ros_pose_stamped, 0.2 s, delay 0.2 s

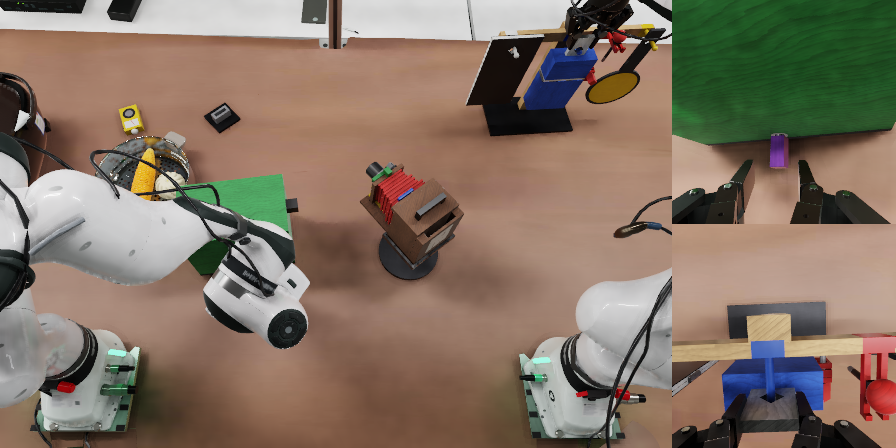R 681 -562 317, 1 -1 -100, 9 -100 1, 45. L 180 187 66, 49 34 -80, 15 -94 -31, 40. Camera -151 -7 1105, 42 0 -91, 2 -100 1
right_pose: {position: {x: 0.6813, y: -0.5618, z: 0.3166}, orientation: {x: 0.999, y: 0.044, z: 0.004, w: 0.004}}
right_gripper: {position: 0.0450}
left_pose: {position: {x: 0.1802, y: 0.1869, z: 0.0662}, orientation: {x: -0.948, y: -0.029, z: -0.266, w: 0.171}}
left_gripper: {position: 0.0398}

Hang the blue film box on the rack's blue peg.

right_pose: {position: {x: 0.6960, y: -0.5603, z: 0.3099}, orientation: {x: 0.999, y: 0.044, z: -0.005, w: 0.001}}
right_gripper: {position: 0.0048}
left_pose: {position: {x: 0.1801, y: 0.1869, z: 0.0663}, orientation: {x: -0.948, y: -0.029, z: -0.266, w: 0.171}}
left_gripper: {position: 0.0401}
